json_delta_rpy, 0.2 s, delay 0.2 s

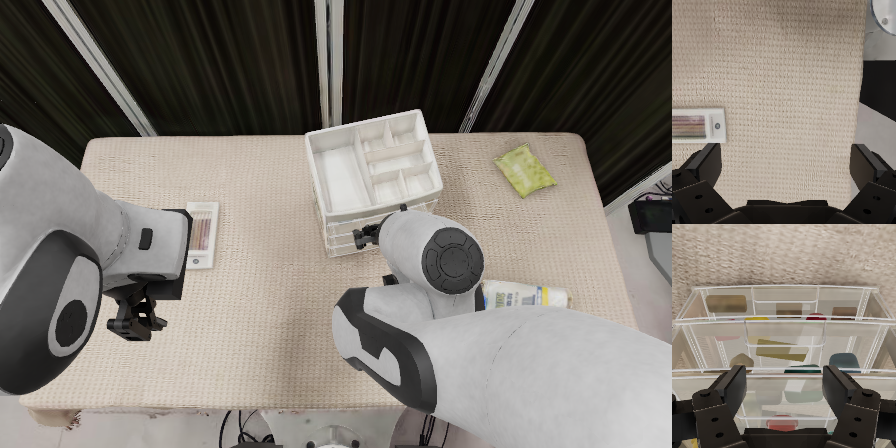R 495 -66 141, 48 12 -87, -27 96 -1, 53. L 332 249 302, 0 -2 -100, -100 -2 0, 85. Camera 196 15 854, 39 1 -92, 2 -100 0

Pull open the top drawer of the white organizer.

{"right": {"position": {"x": -18.3, "y": -5.4, "z": 1.7}, "rotation": {"roll": -1.0, "pitch": 1.8, "yaw": -0.1}, "grip": 0.64}}
